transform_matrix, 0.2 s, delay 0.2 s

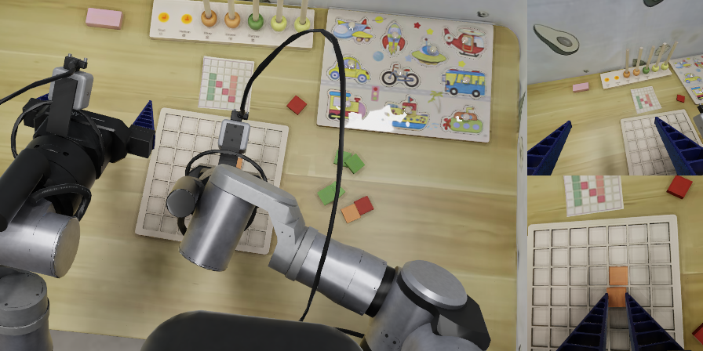R 393 54 24, 45 6 -89, -5 -99 -10, 24. L 441 212 235, 82 -13 -56, -16 -99 0, 103. Camera 135 -28 1126, 24 2 -97, 10 -99 0
right matrix: 0.893 -0.050 0.447 0.393 -0.087 -0.994 0.063 0.054 0.441 -0.095 -0.893 0.024; gripper: 0.024
left matrix: 0.549 -0.165 0.819 0.441 -0.096 -0.986 -0.134 0.212 0.830 -0.004 -0.557 0.235; gripper: 0.103

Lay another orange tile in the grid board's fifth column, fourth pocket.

right matrix: 0.893 -0.051 0.447 0.391 -0.087 -0.994 0.061 0.052 0.441 -0.093 -0.893 0.021; gripper: 0.013
